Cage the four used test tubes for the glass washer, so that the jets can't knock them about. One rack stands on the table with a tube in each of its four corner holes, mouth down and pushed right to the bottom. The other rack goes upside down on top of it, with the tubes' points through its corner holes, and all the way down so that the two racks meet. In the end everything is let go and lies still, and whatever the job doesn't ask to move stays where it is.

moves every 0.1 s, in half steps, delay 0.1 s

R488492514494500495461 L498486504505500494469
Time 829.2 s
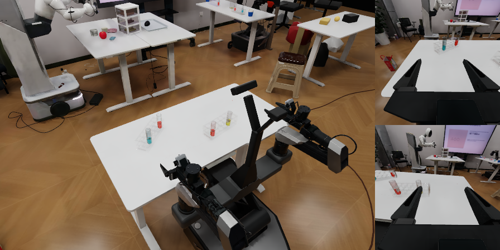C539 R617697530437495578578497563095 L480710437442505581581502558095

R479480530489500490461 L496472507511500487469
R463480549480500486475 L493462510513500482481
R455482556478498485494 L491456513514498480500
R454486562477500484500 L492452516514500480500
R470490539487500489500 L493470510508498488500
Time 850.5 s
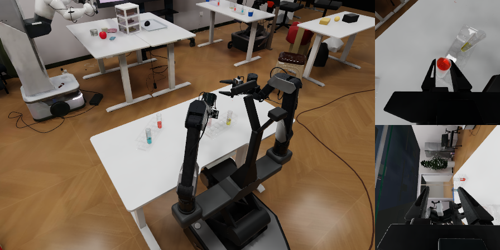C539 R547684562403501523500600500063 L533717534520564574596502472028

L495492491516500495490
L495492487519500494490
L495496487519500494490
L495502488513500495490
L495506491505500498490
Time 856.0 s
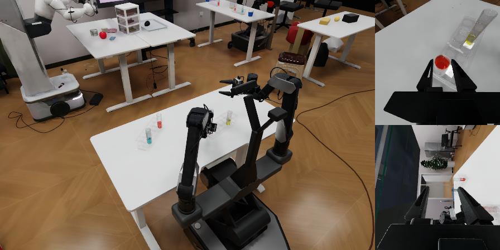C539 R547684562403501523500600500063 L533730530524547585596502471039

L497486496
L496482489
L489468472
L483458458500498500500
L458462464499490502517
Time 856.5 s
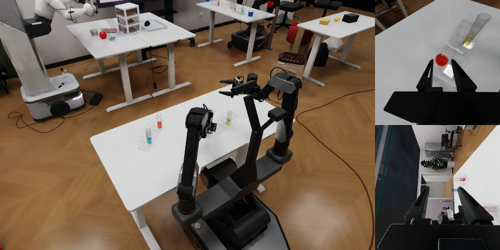C539 R547684562403501523500600500063 L531726526524547585596502471039

L436474475497484501517
L437488487497484501510
L434496494496482500500
L427496500496480500500
L415496501496478500500
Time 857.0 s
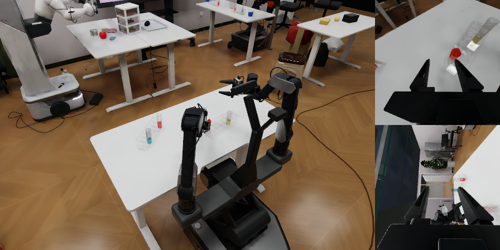C539 R547684562403501523500600500063 L517722523513549586599502484056

L442496500498486499500
L443496503498486499500
L434496508496484500500
L418494509496480500500
L444492506500486500500
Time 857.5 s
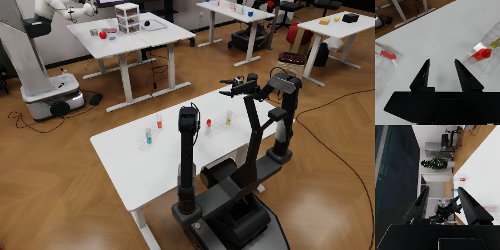C539 R547684562403501523500600500063 L501722524501552585600502498056

L445494507498486499500
L435494510498484499500
L420494514498482499500
L442498509498488499500
L444502510496488498500
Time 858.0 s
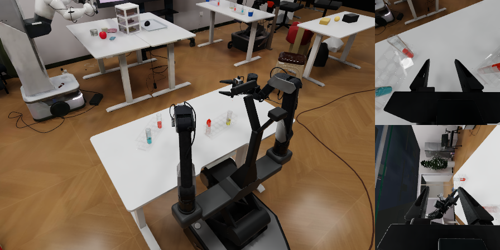C539 R547684562403501523500600500063 L486721526491553585600501510056

L436500513495486497500
L421498517496482498500
L444500510498486499500
L447502512496488498500
L445502513496488500500
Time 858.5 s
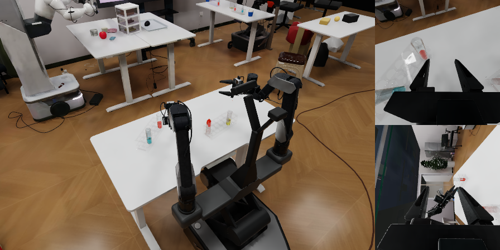C539 R547684562403501523500600500063 L473720529483555582598500520056

L439498515498486499500
L450500511496488498500
L461500507496492498500
L468500506498494499500
L473502505498494499500
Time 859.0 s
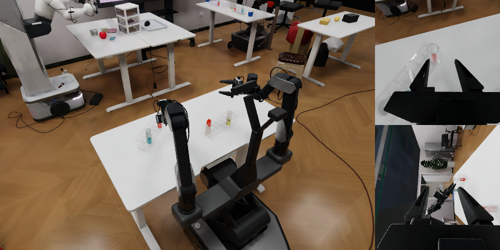C539 R547684562403501523500600500063 L462719532477556579596500528056

L479502506
L482502505498496499500
L482502505498496499500
L483502503498494499500
L483502503
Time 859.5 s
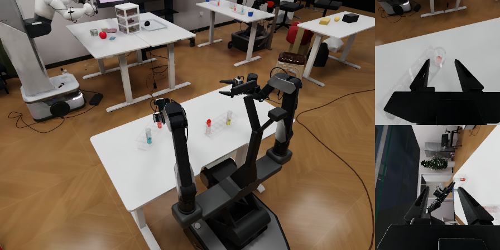C539 R547684562403501523500600500063 L459719533475557578595500531056

L487502503
L491504500
L496504498
L498504499
L498504499
L498504499
hold
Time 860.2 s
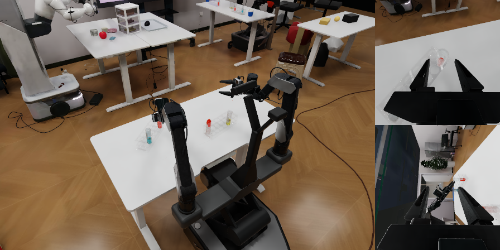C539 R547684562403501523500600500063 L457719533474557578595500532056

hold
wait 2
L499512506
L497524514
L495528520
L494524522
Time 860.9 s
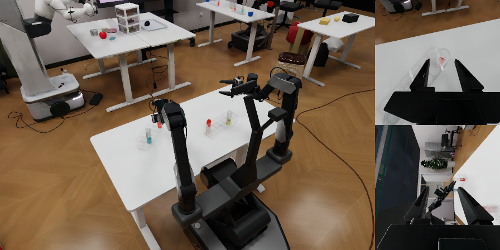C539 R547684562403501523500600500063 L456723535474558577595500532056

L495514520
L497508516
L497506514
L497506514
L497506516
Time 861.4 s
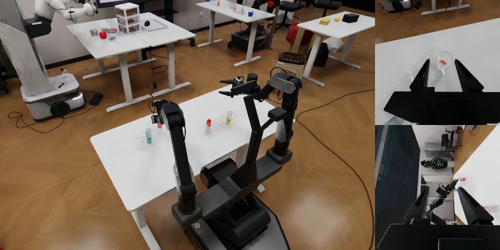C539 R547684562403501523500600500063 L455726538474558577595500532056

L497506516
L499504511
L500502504502500501460
L501498503502500501460
L501496503502500501460
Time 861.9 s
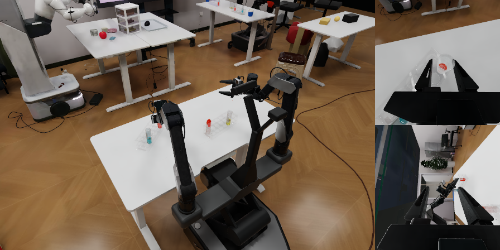C539 R547684562403501523500600500063 L454727540474557578595500532029

L502498501500500500472
L502500501500500500472
L502498501500500500472
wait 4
R484500483 L500484500
R467500464 L500470500
R451500445 L500452500
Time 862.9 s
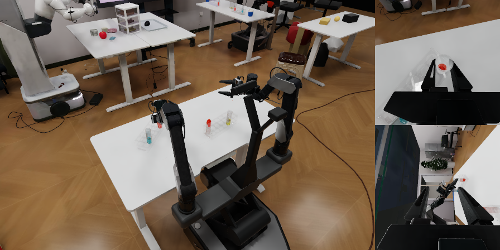C539 R544684560403500524500600499063 L454726540474559577595500532029

R446500438 L499438502
R442500436 L499436502
R459500451 L499454502
R459502451 L501450503
R453500450 L502440501
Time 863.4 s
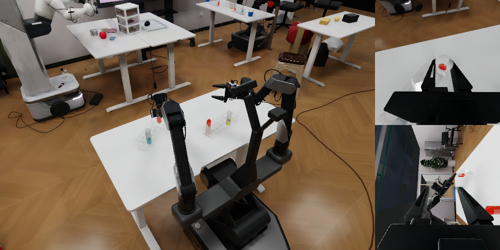C539 R534684549403501524500600499063 L454716540474559576595500532029

R459500453 L504440502
R478500472 L515446501512496493490
R492500489 L530458499516494481490
R496500494 L544466497519494474490
R495500496 L552468499523494471490
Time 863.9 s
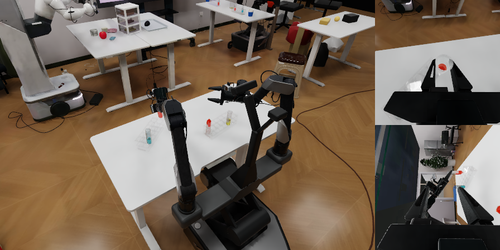C539 R529684543403501523500600499063 L458705540476555580592486537029

R497500496 L555474496524492469490
L557474497524492469490
L558474495524494469490
L556474494526494470490
L556474494526492470490
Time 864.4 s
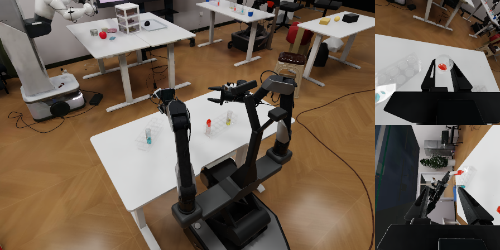C539 R529684542403501523500600499063 L470700539482543588579453539029

L556476494524492469490
L556474494524492469490
L554474495524492469490
L556474494524494469490
L556476494524494469490
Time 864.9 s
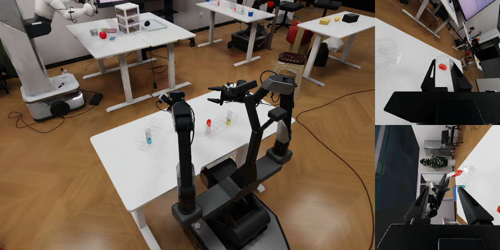C539 R528684542403501523501600499063 L482695538484530594558426534029

L556474494524492469490
L556474494524492469490
L556474494526492470490
L556476494526492470490
R497500501 L557478492524494469490
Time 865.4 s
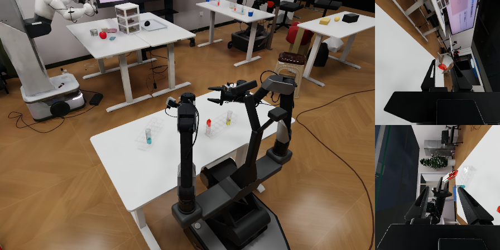C539 R528684542403501523501600499063 L494689537480515597531407520029

R495500502 L555480493521494470490
R495500502 L538488496513498482490
R485500504 L534490499512498486490
R478500505 L528492498512496484490
R475502506 L532490498512498484490
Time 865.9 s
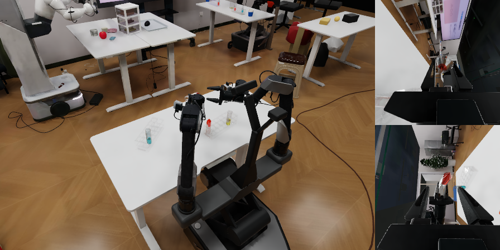C539 R526684543403500523500600499063 L502685536477505597512401508029

R479502506 L525494499511498487490
R487500503 L518494500506498492490
R487500503 L516498499505500494490
R487500503 L516496499505500494490
R485502504 L516496499506498492490
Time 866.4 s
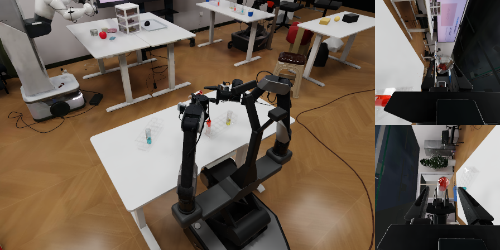C539 R522684544403500523500600499063 L506684535475501597504400502029

R485502504 L516496499506498492490
R488502501 L513496500504500495490
R496500500 L506498501
L502498501
hold
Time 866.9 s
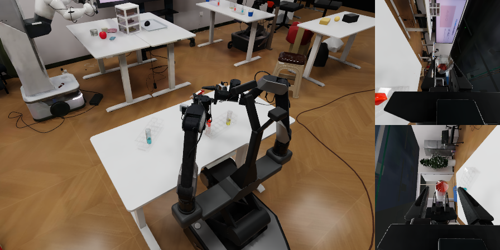C539 R520684544403501523501600499063 L508684535474501597500400501029

hold
hold
hold
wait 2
R495498502
R487496503
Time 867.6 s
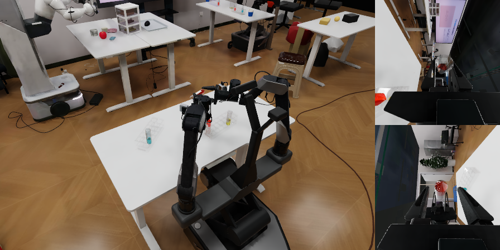C539 R520684544403501523501600499063 L508684535474500597500400500029

R485494504
R485498504
R485498504
R487498503
R493500501500500500460
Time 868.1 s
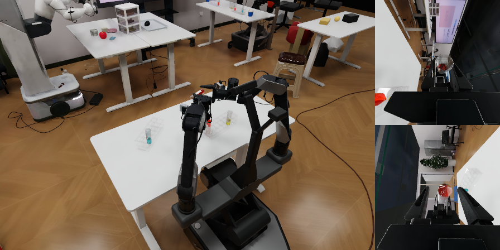C539 R517683545403500523500600499063 L508684535474500597500400500029

R498502499500500500460
R498502499500500500460
R498502499500500500469
R498502499500500500472
R498502499500500500472
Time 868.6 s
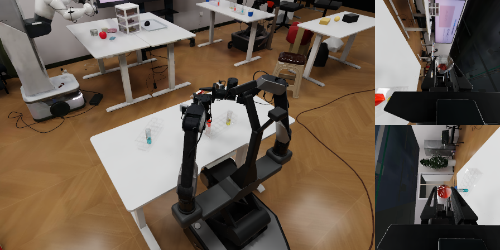C539 R516683545403501523500600499028 L508683535474499597500400499029

R500502500500500500472
R501500498
R501500498
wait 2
L503502499500500500536
L502502501500500500536
L502500501500500500531
L500498500500500500511
hold
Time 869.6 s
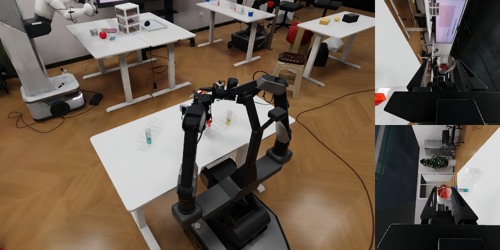C539 R516683545403500522500600499028 L508684535474500597500400500064

hold
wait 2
L503498490
L505500480
R505504507504498497490 L513498455
R514506513507496495490 L517494437
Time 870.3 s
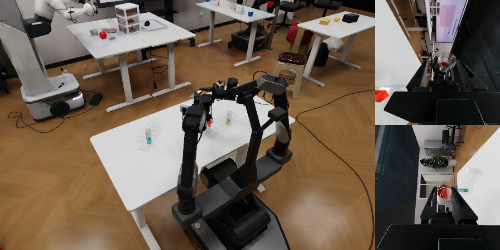C539 R516683545402500522501600501028 L509685532474501597500400501064

R532514531516492490490 L539492466493506492500
R548518543525486486490 L553490501485510486500
R555518551528486485490 L562484528481512484500
R556518550527488486490 L564478538478512480500
R539512535518492491490 L548480530485510486500
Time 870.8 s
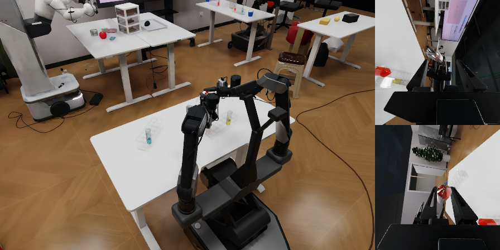C539 R526688553401509510511597522028 L521683531482516597489402514064

R540512533519492489490 L545484522484508488500
R543516530526486484490 L548488517478508485500
R550518538529486483490 L539486512484506488500
R549514537529484485490 L519488507492504494500
R549516533529484485490 L507498504
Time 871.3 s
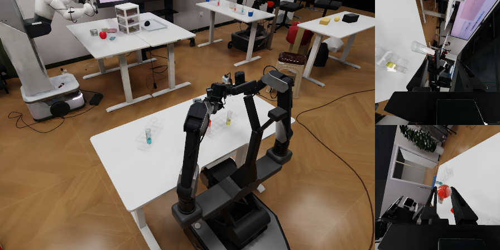C539 R536694559402521499518587545028 L529679535489530595480406527064

R546518529530486484490 L504504502
R544516524529486483490
R541514520529484483490
R539514517529484483490
R536516513528484485490
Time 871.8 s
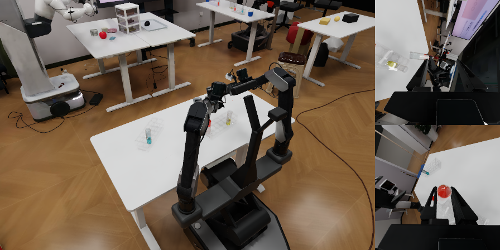C539 R546699564408537492521567571028 L530680535489530595480406528064

R535518506528484485490
R532520502529484483490
R530522499529484483490
R528520498529484483490
R525520494526484484490
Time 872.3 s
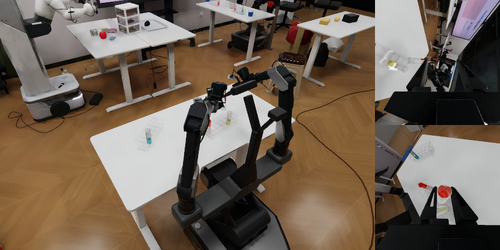C539 R554705563415552490515543589028 L530680535489531595480406528064

R521516493522488486490
R517512493517490488490
R510504494508494493490
R507502495507496495490
R507504495512494495490
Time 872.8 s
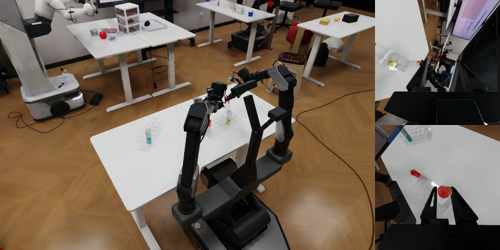C539 R558708562421561490511529595028 L530680535489531595480406528064

R507506490514492494490
R508506488512492493490
R505504489507496495490
R504502493504498497490
R504502493505496498490
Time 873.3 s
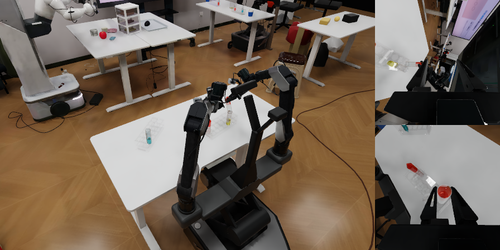C539 R559709561425565492508521598028 L530680535489531595480406528064

R503502495
R500500496
hold
hold
R500504500
R498510504498498499490
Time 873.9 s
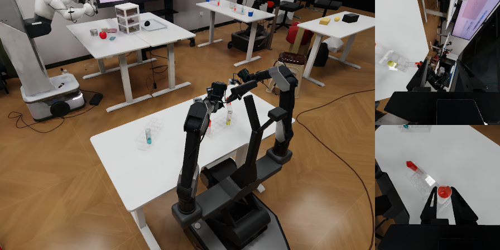C539 R559710561425566492506519598028 L530680535489531595480406528064

R498510504
R497512505
R496512507
R498510508497498501490
R496512507
